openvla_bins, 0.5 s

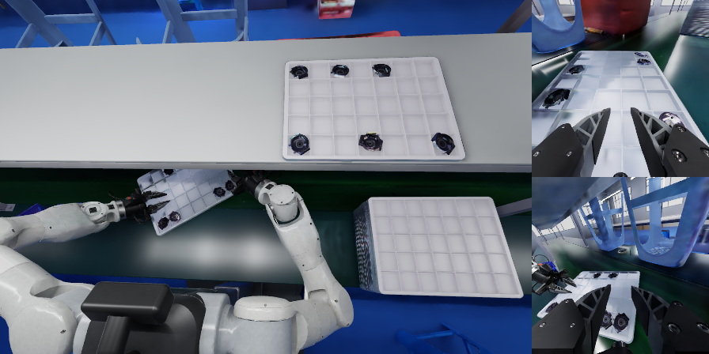R -115 -21 852, -69 -42 59, 70 -59 40, 31. L -431 94 995, 75 -19 63, 50 80 -34, 31. Camera 973, -6 -36 -93

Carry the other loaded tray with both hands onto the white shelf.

123 123 147 123 132 136 102 128 128 128 128 128 128 102
